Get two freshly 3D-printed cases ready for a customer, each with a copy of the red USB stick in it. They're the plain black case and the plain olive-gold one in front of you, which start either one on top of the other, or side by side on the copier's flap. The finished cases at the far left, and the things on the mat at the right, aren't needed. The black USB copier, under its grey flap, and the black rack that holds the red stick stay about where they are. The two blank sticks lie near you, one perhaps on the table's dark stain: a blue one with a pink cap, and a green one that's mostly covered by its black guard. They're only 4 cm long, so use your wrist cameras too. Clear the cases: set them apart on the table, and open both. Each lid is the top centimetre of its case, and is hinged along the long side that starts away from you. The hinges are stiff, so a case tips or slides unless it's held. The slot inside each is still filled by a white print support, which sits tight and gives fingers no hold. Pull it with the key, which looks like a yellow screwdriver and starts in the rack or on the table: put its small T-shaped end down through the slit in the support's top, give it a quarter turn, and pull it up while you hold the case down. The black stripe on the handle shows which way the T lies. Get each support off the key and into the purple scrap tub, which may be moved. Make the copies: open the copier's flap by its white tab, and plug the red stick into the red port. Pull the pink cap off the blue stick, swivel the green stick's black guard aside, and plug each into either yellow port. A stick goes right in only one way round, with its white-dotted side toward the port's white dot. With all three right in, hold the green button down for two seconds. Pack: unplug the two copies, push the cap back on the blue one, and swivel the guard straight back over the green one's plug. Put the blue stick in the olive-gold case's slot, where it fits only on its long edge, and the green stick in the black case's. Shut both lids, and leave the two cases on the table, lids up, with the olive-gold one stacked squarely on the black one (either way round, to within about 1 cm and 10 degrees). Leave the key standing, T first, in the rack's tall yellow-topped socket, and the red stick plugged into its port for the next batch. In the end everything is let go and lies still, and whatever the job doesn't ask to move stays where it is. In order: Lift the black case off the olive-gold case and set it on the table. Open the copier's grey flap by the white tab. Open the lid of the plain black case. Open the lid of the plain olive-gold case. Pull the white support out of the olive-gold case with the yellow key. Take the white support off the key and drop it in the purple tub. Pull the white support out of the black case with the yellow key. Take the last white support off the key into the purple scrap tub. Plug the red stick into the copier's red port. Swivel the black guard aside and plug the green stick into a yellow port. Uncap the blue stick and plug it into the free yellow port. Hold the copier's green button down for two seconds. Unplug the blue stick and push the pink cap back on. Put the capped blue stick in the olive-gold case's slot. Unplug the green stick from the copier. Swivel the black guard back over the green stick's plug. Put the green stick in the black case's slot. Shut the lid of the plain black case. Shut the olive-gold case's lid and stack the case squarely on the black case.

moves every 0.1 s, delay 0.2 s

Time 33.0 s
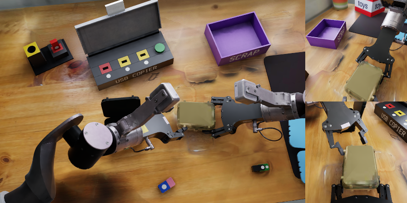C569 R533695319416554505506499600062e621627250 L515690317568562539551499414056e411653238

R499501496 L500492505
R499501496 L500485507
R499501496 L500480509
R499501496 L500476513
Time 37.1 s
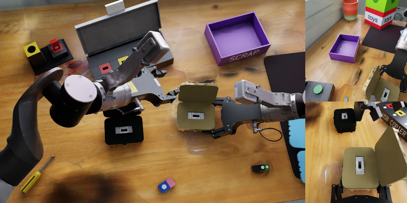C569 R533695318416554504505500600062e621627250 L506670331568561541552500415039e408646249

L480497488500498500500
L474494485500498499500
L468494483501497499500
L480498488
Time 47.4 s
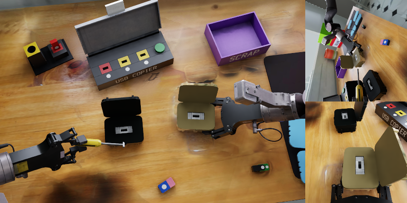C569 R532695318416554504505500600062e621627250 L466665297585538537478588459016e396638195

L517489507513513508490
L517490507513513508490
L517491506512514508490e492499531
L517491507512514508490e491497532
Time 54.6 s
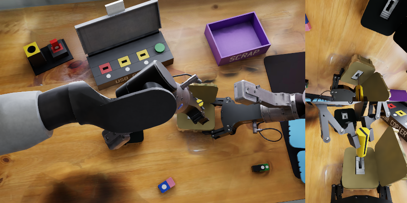C569 R532695318416554504505500600062e621627250 L526673318540588525445501584016e424617284

L501498499501483501490
L501499499501482500490
L501499500501482500490
L501499500500482500490e513488508
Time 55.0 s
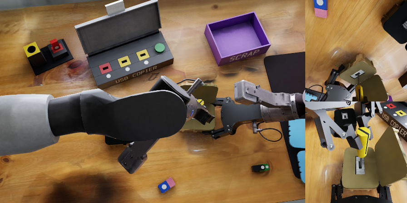C569 R532695318416554504505500600062e621627250 L526672318531588535425500566016e427615285

L501499500500482500490e514483509
L499498502501483501490
L500499500501483501490
L501499500501482500490e521470511
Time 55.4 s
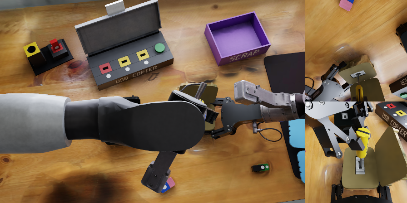C569 R532695318416554504505500600062e621627250 L526672318520588542410500543016e434611288

L501498501501482500490e524457512
L500497503501483501490
L500497503501483502490
L500494502501490501490e519468503
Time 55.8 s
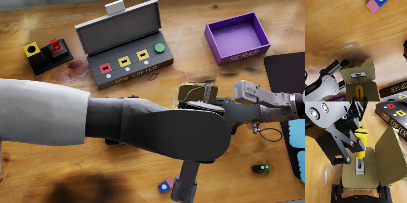C569 R532695318416554504505500600062e621627250 L526673318508588546401501516016e441601291

L500489503e509472501
L500485503
L501482501
L501479501e502473498
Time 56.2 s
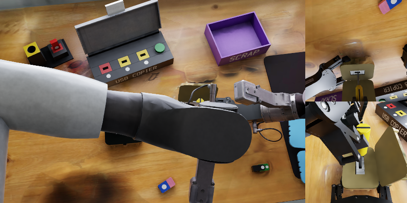C569 R532695318416554504505500600062e621627250 L526670318503588547400499507016e447591292

L501478501e503467497
R501501500500500500514 L500478493
R501501500500500500510 L500481482
R500500501500500500508 L501489485e503483497
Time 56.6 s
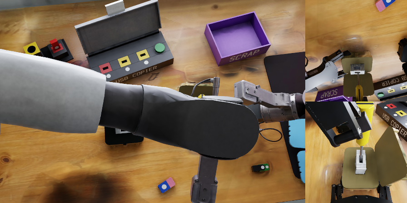C569 R532695317416554504504500600063e621627250 L526662317503588547400500507016e448583291

R501499503 L501495496e503486497
R513491503 L499497502
R525484503 L500499499
R518476501 Le506482495
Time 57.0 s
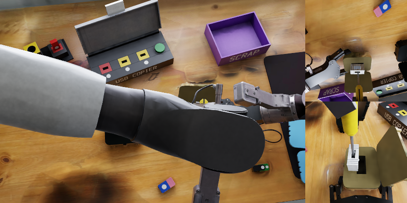C569 R534695316416555502503501600070e622625249 L526660314503588547400500507016e448577290

R505473498 Le508477494
R499480499 L499497503
R498483501501501501468
R496483500501501502468 Le505486495
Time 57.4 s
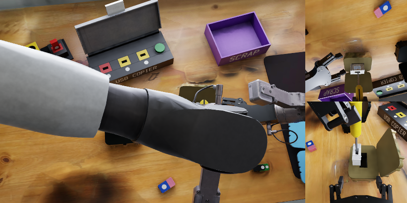C569 R538688314417555502503501600070e625620246 L526660313503588547400500507016e450572288

R496483501502500502479 Le507483494
R496485501501501501495 L499497502
R497486502
R498487502
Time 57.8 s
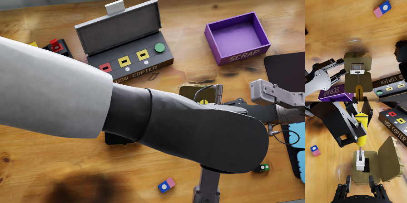C569 R537684312416554502504502600040e626618245 L526660314503588547400500507016e451569287

R498488503 Le504491496
R497489503 Le505489495
R497488504 L500498501
R498490504502500501500 L500499501
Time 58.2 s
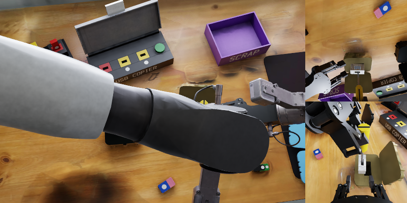C569 R536681311416554502504502600040e627617244 L526660313503588547400500507016e452567286

R500492505
R500494505
R500494505
R500494505
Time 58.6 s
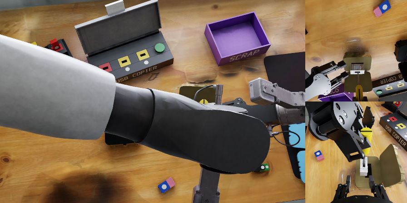C569 R535680311416554502503502600040e627616244 L526660313503588547400500507016e453566286

R500494505
R500494505
R500494505
R500496504
R500498503
R500499502
hold
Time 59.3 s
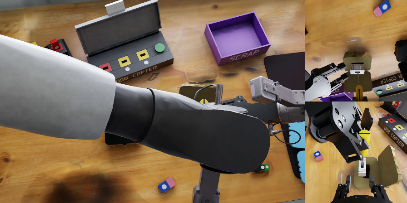C569 R535679312416553503504500600040e627616245 L526660313503588547400500507016e453566286

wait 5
R495501502
R491503505
R494503504
R495504501
R495505499
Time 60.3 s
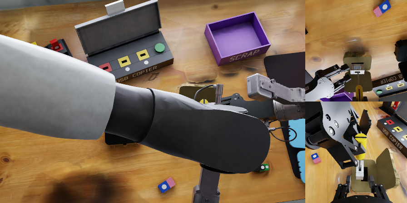C569 R533679314415553503504500600040e626618246 L526660313503588547400500507016e453566286

R493506499
R494506499
R494505499
R496505499
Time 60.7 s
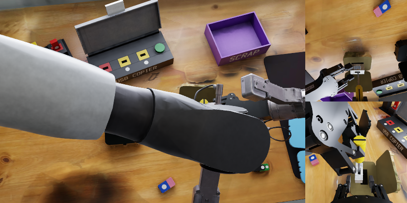C569 R530680314415553503504500600040e625619247 L526660313503588547400500507016e453566286

R496504499
R498504499499500500470
R499503499499500500470
R500502499499500500481
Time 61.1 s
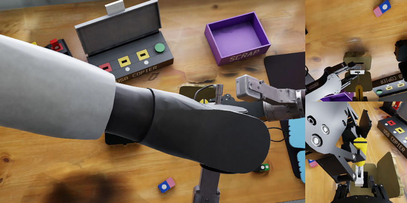C569 R529681314415553503504500600028e625621247 L526660313503588547400500507016e453566286

R500501499500500500492
R501501499500500500493
R501501499500500500493
R501502499
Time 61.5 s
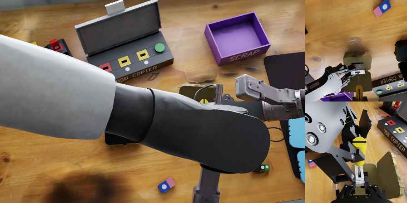C569 R529681314415552503504500600017e624621247 L526660313503588547400500507016e453566286

R500502499
R500502499
R501502499
R501502499
R500502499
R500502499
R501502499
R501502499
R501502499
R501502499
R501502499
R500501499
hold
L500502500500507500490
L501503501500515500490
L499502501500517500490
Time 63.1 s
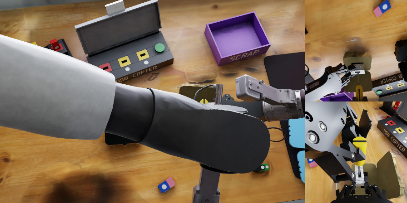C569 R529681314415552503504500600017e624621247 L527660313506588547401500512016e451566286

L498501501500517500490
L497500501500517500490
L497500501500517500490e478507501
L497500501500516500490e478509502
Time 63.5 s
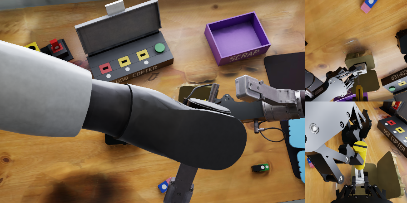C569 R529682314415552503504500600017e624621247 L527660313518588544407500538016e445565286

L499501500499516500490
L499500500500517500490
L498500501500517500490
L498500501500516500490
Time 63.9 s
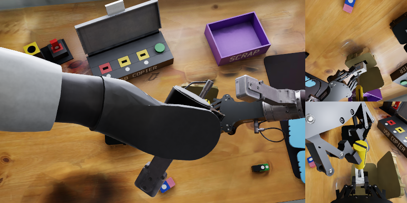C569 R529682314415552503504500600017e624621247 L527660313529588538421500561016e437566285

L498500502500516500490e484507499
L498500502500517500490e485508499
L499500502499516499490
L499500502500516500490
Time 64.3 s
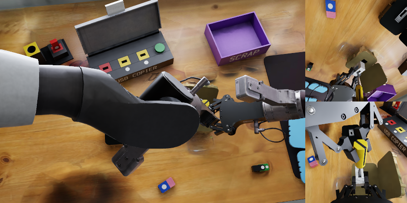C569 R529682314415552503504500600017e624621247 L527660313537588529439500580016e432567284

L499500502500516500490
L499501502500516500490
L499501502500516500490
L499501502499516500490
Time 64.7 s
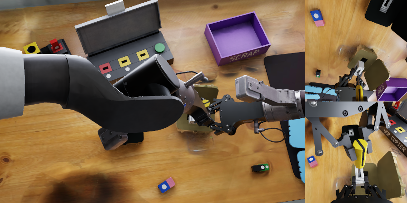C569 R529682314415552503504500600017e624621247 L527660313543588518462499592016e429568284

L499500502499516500490
L499499502500512500490
L500498502500508500490e499502501
L501497501500507500490e499502500
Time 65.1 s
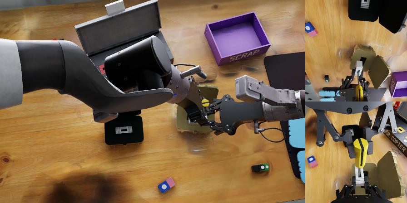C569 R529682314415552503504500600017e624621247 L526660314546588507484500599016e428569284

L501497501500506499490
L501497501500506499490
L501498501500507499490
L501498501501507500490
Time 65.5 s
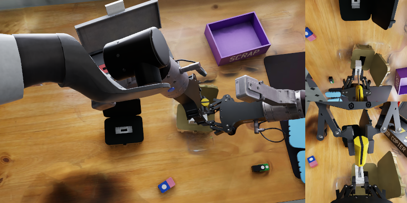C569 R529682314415552503504500600017e624621247 L526659314547588503493501600016e429569284

L501498501501507500490
L501496501500502500490
L500494502500496500490
L500494501501496500490
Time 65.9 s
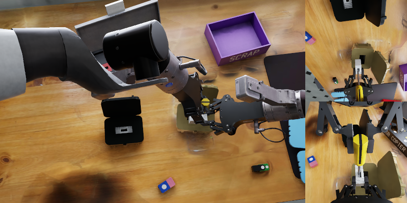C569 R529682314415552503504500600017e624621247 L526658314547588499501501600016e429568284

L501494500
L501494500
L501493501
L500493500
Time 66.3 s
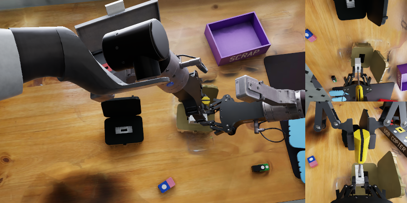C569 R529682314415552503504500600017e624621247 L526656314547588501498500600016e429567284

L500495500
L501498500
hold
hold
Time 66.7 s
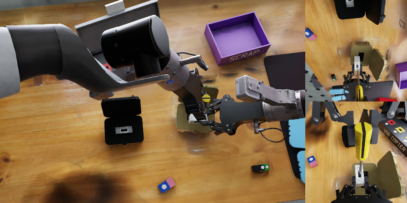C569 R529682314415552503504500600017e625620247 L526655314547588501498500600016e429566283

R515499500499504498490 L501495500
R530498500498508497490 L501492500
R538498500498510496490 L500490501
R524499499499506497490 L500493501
R521497505499506497490 L486501500500499500490
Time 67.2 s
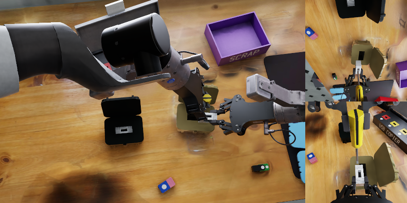C569 R538681314417555510514502599017e628615243 L526652314547588501498500600016e427566282

R525494512499509497490 L472508497500498500490
R531493515499511496490 L465511497
R520496508499507497490 L476508498
R514496515499507497490 L476508498500498500490
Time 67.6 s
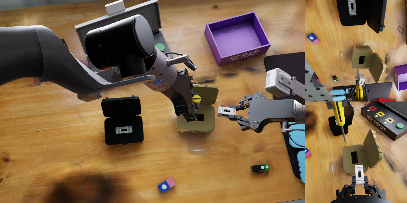C569 R548679318422559519526503597017e630609240 L518654313547588502496500600016e422565280

R513494525498510497490 L470510497
R515491532499511496490 L465511497500498500490
R510494521500507498490 L477507497
R504495523500506499490 L477508497
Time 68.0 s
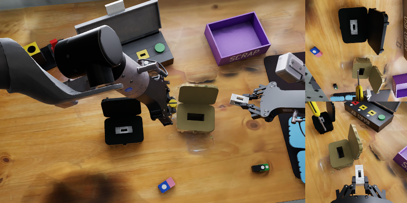C569 R555678326428564527538504592017e631608239 L506658312547588503494500600016e413567276

R502498531499508497490 L470510497500499500490
R501495538500509497490 L464512497499497500490
R500495525501506499490 L477507498e480511487
R497498525501505499490 L477507497e479513487
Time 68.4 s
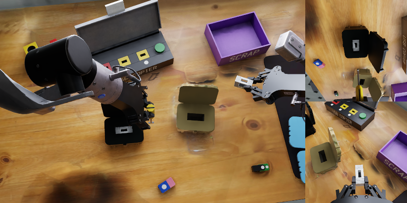C569 R557677338434567534548504587017e629612243 L495662311547588503492500600016e405569271

R496502531499506498490e487522518 L472510495500499499490
R494500537499506498490e483524522 L466512495500497499490
R495498525500504500490 L477509496
R493500524500504499490 L491503499
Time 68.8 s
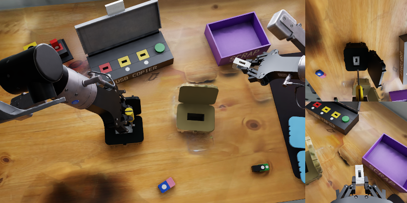C569 R556678349439569539556502583017e625618250 L484666310547588504490500600016e397572265

R493503531500506498490 Le495510498
R489504536500506499490 Le495511499
R493503523499503499490 L502500499
R492503522499503499490
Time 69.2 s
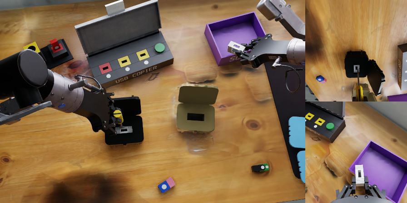C569 R554679361444571543562501579017e618623258 L481666310547588505489500599016e394574262

R491506529500505499490
R488506530500504499490
R492504522499503499490
R496508511
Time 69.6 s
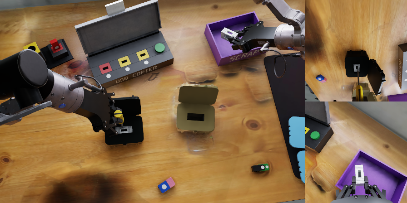C569 R550681372447572545566501575017e612626265 L482666310547588505489500599016e393575262

R499514503
R500517499 Le498506500
R500515499 Le498506499
R499511499
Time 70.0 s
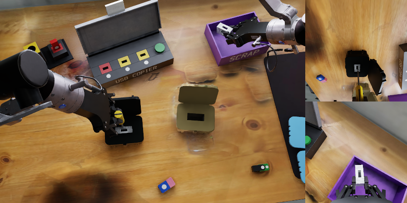C569 R550685374448572546567501574017e608628269 L481666310547588505490500599016e393576262

R499509499
R500509499
R500509499
R500509499
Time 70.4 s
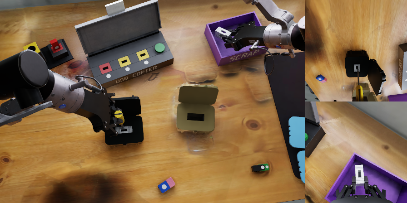C569 R550689374448572546567501574017e607629269 L482666310547588505489500599016e393577262

R499507500
R500504500
hold
hold
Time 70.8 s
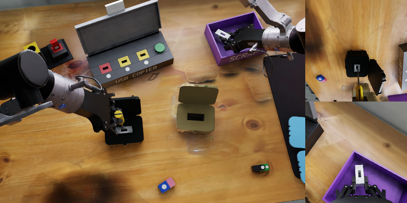C569 R549691374448572546567501574017e606630269 L482666310547588505489500599016e393577262

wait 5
R500501499500500500514
R500501499500500500514
R500501499500500500511
hold
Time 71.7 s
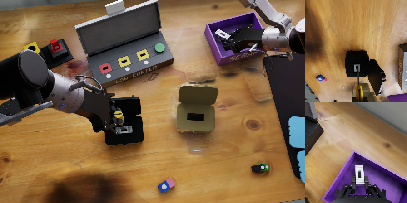C569 R549692374448573545567501574027e606630269 L482666310547588505489500599016e393577262

hold
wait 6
R500482501
R500464501
R485456496502494502540
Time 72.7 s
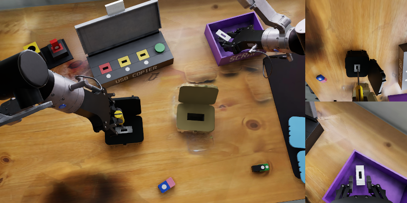C569 R550690374449573545567501574029e607629269 L482666310547588505489500599016e393577262

R470460488502489503540
R468472482501489503529
R472480481501491502510
R476485481500492502500
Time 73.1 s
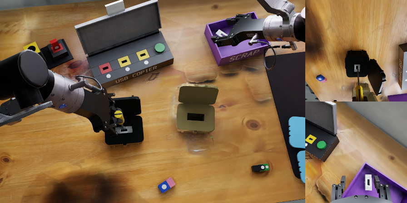C569 R540674370441570540558502581069e609625269 L482666310547588505489500599016e393577262

R474488478500492502500
R475491476501492502500
R475493475500492502500
R476495474500493502500
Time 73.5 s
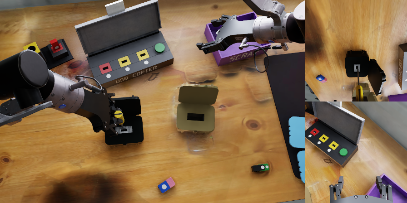C569 R530669361435568534548502588070e610625268 L482666310547588505489500599016e393577262

R475497473500493502500e499508494
R477499473500493502500e499509495
R476500472500492502500
R476501471500492502500
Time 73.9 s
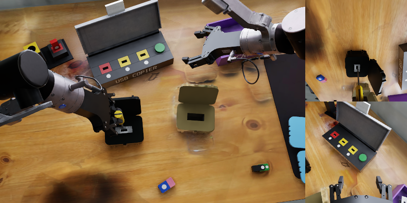C569 R520667351430566528539503592070e611627266 L482666310547588505489500599016e393577262

R477502472500493502500
R478505471500493502500
R478507469501492502500
R479508469500492502500
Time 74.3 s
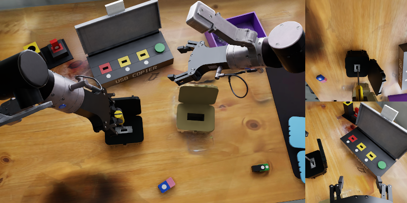C569 R511667340425563521529503596070e611629264 L482666310547588505489500599016e393577262

R481511470500492502500
R481513470500491502500
R482514469500491502500
R485517470500491502500e496511493
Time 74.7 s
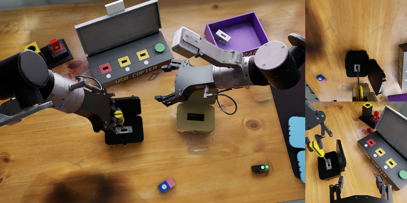C569 R503671328421560512518503598070e610631262 L482666310547588505490500599016e393577262

R489521471500490502500e496512493
R490521474500491503500
R495515484499495502500
R500515489499495501500
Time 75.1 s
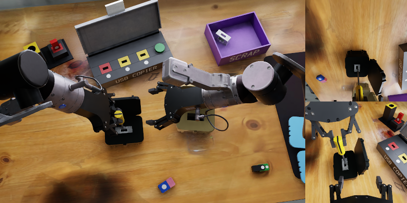C569 R497678317418557503504501600070e609635260 L482666310547588505490500599016e393577262

R502515493500495501500
R503516493500496500500
R502513494500496501500
R502511495500496501500
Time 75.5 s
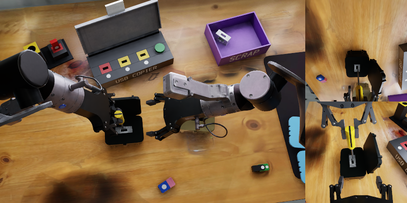C569 R498683313417556497497501600070e609636259 L482666310547588505490500599016e393577262

R502510496
R501508496499498500500
R501508496499497500500
R501508496500497500500
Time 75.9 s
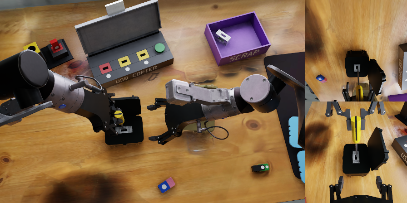C569 R499687312417555494493501600070e608636259 L482666310547588505490500599016e393577262

R501506497
R500504498
R500502499
hold
